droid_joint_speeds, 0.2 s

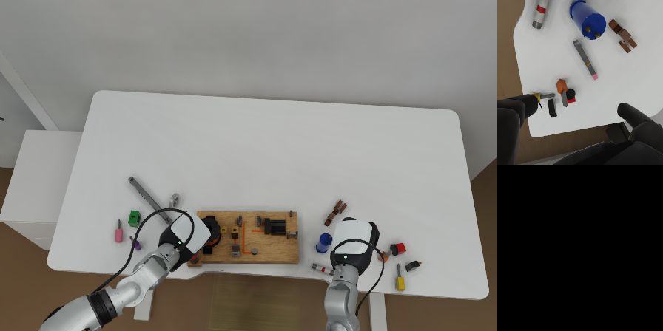R joints 15 -36 6 -38 -91 20 50, 308 -288 166, 29 -42 -86, 96 10 27, 85, tips -8 59 198, -16 164 200, -17 98 120, -37 101 116, -58 103 121. L joints -59 84 -75 -37 26 15 -33, 305 119 133, 18 14 -97, 70 -71 3, 31, tips -6 81 198, -5 126 203, 5 92 124, 26 97 121, 46 101 126. Camera -3 -30 1193, 45 0 -89, 0 -100 0

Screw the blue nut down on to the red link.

[0.00, 0.00, 0.00, 0.00, 0.00, 0.00, 0.00, 0.08, 0.000, 0.000, 0.000, 0.000, 0.000, 0.000, 0.000, 0.000, 0.000, 0.000, 0.000, 0.000, 0.000, 0.000, 0.000, 0.02, -0.05, -0.02, 0.03, 0.04, 0.03, 0.01, 1.00, 0.000, 0.000, 0.000, 0.000, 0.000, 0.000, 0.000, 0.000, 0.000, 0.000, 0.000, 0.000, 0.000, 0.000, 0.000]
